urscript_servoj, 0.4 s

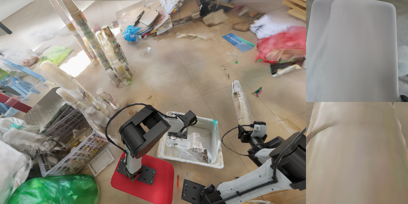R joints -42 136 47 49 -46 -31, 395 -357 185, 87 19 -45, 22 -98 0, 65. L joints -34 114 51 -24 -6 -39, 264 13 175, 11 5 -99, 9 -99 -4, 63. Camera 57 -28 948, 43 29 -86, 29 -94 -17
servoj([-0.7263, 2.3802, 0.8235, 0.8520, -0.8069, -0.5462]) # right
rq_move(87) # right
servoj([-0.5976, 1.9944, 0.8958, -0.4184, -0.1037, -0.6814]) # left
rq_move(92) # left

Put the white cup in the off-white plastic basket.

servoj([-0.7118, 2.5130, 0.8677, 0.9303, -0.7610, -0.5290]) # right
rq_move(192) # right
servoj([-0.6076, 2.1858, 0.8844, -0.2103, -0.0685, -0.6933]) # left
rq_move(103) # left
